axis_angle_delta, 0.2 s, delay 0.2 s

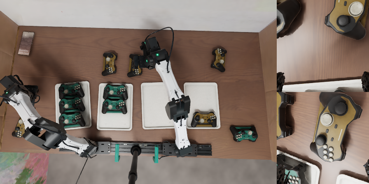R 483 -14 129, 11 41 -90, 20 -90 -39, 91. L 258 580 132, -3 28 -96, 100 0 -3, 92. Camera 142 8 1147, 17 -1 -99, 2 -100 1

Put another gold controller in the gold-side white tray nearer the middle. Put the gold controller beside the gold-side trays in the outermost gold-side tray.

right position: 1.5 -0.8 -0.9; rotation: 0.23 0.40 -0.89 9.2; gripper: 9.1
left position: 2.0 4.8 -0.1; rotation: -0.42 -0.58 -0.70 6.2; gripper: 9.2
